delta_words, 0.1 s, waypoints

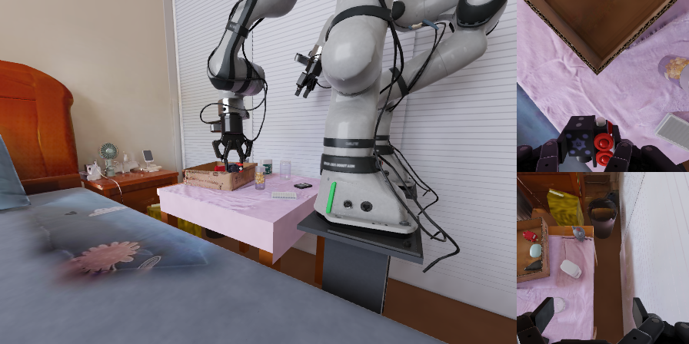R 210 -162 1117, -38 88 29, 59 -1 81, 89. L -83 128 726, 5 99 -16, 93 1 37, 50. Camera 234, 0 19 98, 100 0 0

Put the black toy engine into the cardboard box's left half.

L right 3 down 5 near 2 tipright 1 close 40
